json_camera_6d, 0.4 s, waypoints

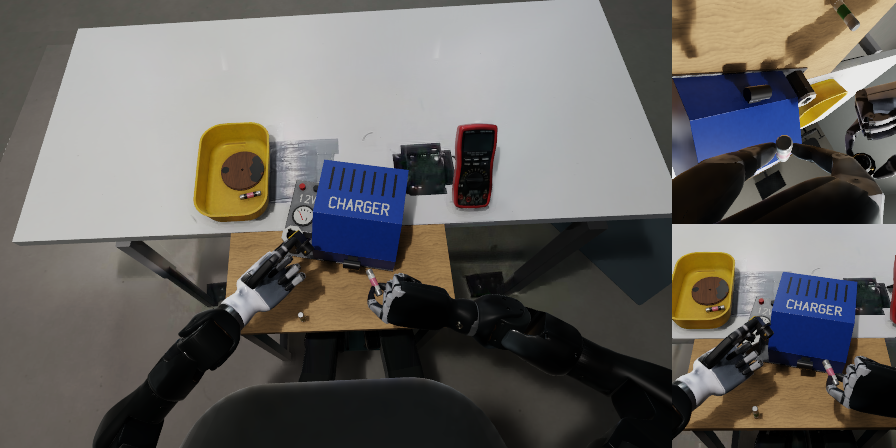R 70 111 734, -59 -34 73, -81 19 -56, 10, tips -6 93 167, -6 131 175, -16 96 119, -34 97 119, -51 98 109. L -67 24 707, 68 -68 -28, 18 -22 96, 29, tips -14 93 170, -15 147 177, 1 103 122, 22 107 121, 38 109 117. Camera 853, -5 -40 -91
{"right": {"position": [0.070, 0.111, 0.734], "rotation": [-0.055, 0.921, 0.387, -0.809, 0.186, -0.558], "gripper": 0.010, "thumb": [-0.006, 0.093, 0.167], "index": [-0.006, 0.131, 0.175], "middle": [-0.016, 0.096, 0.119], "ring": [-0.034, 0.097, 0.119], "little": [-0.051, 0.098, 0.109]}, "left": {"position": [-0.067, 0.024, 0.707], "rotation": [0.714, 0.699, 0.031, 0.178, -0.224, 0.958], "gripper": 0.029, "thumb": [-0.014, 0.093, 0.170], "index": [-0.015, 0.147, 0.177], "middle": [0.001, 0.103, 0.122], "ring": [0.022, 0.107, 0.121], "little": [0.038, 0.109, 0.117]}}

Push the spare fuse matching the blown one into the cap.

{"right": {"position": [0.029, 0.109, 0.713], "rotation": [0.025, 0.910, 0.414, -0.645, 0.330, -0.689], "gripper": 0.000, "thumb": [-0.006, 0.093, 0.167], "index": [-0.006, 0.131, 0.175], "middle": [-0.016, 0.096, 0.119], "ring": [-0.034, 0.097, 0.119], "little": [-0.051, 0.098, 0.109]}, "left": {"position": [-0.060, 0.024, 0.703], "rotation": [0.729, 0.682, -0.047, 0.206, -0.153, 0.966], "gripper": 0.012, "thumb": [-0.014, 0.093, 0.170], "index": [-0.015, 0.147, 0.177], "middle": [0.001, 0.103, 0.121], "ring": [0.022, 0.107, 0.121], "little": [0.038, 0.109, 0.117]}}
